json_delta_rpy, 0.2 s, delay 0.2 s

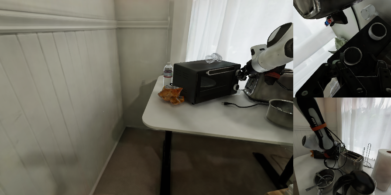R 624 -24 163, 82 -21 -53, -30 63 -72, 52. Camera -93 667 416, 88 -15 -45, -17 -98 -1

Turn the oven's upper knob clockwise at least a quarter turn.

{"arm": {"position": {"x": -8.4, "y": 2.2, "z": 10.8}, "rotation": {"roll": -0.1, "pitch": 0.2, "yaw": 0.1}, "grip": 0.79}}
